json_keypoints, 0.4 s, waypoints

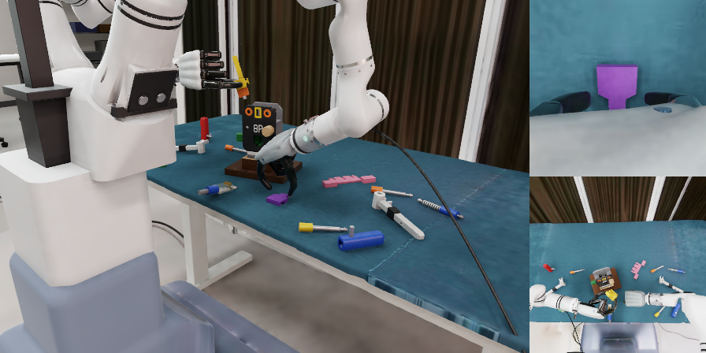R 345 -100 26, 0 0 -100, -3 100 0, 52, tips -13 91 129, -26 132 150, -24 69 86, -40 74 73, -55 78 62. L 329 9 254, 66 -71 -23, -71 -69 11, 39, tips -12 93 123, 3 128 151, 10 72 83, 28 75 80, 45 79 71. Camera -314 -648 377, 70 63 -35, 67 -74 0
{"right": {"points": [345.4, -100.0, 146.0, 346.0, -135.9, 26.0, 343.7, -64.0, 26.1], "thumb": [-12.6, 90.6, 129.1], "index": [-25.7, 131.8, 150.0], "middle": [-23.9, 68.8, 86.0], "ring": [-39.5, 74.4, 73.4], "little": [-55.3, 77.5, 62.0]}, "left": {"points": [250.3, 94.2, 282.3, 308.6, -11.8, 257.5, 350.3, 28.9, 251.0], "thumb": [-12.0, 92.7, 123.4], "index": [2.8, 128.3, 151.4], "middle": [10.2, 72.4, 83.2], "ring": [28.4, 75.2, 79.9], "little": [45.0, 79.5, 70.7]}}

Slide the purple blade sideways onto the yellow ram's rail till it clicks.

{"right": {"points": [345.5, -100.4, 128.9, 347.0, -140.0, 8.9, 343.7, -60.6, 8.9], "thumb": [-12.6, 90.8, 128.9], "index": [-25.7, 131.1, 150.0]}, "left": {"points": [250.3, 94.2, 282.2, 322.4, 1.5, 255.3, 336.6, 15.4, 253.1], "thumb": [-12.0, 92.5, 123.7]}}
